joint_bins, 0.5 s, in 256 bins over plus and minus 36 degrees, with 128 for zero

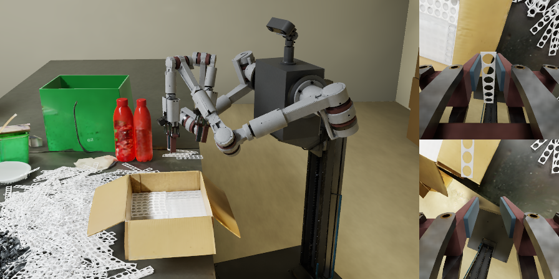R joints 158 -107 -112 -102 36 143 48, 365 -12 191, 26 27 -93, 27 -94 -20, 31. L joints -155 -106 142 -81 -47 129 -79, 505 57 194, 4 8 -100, 10 -99 -7, 20. Camera 941 1678 839, -32 -88 -34, -94 34 0

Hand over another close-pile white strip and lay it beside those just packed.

128 128 128 128 128 128 128 105 130 153 97 146 133 131 221 59
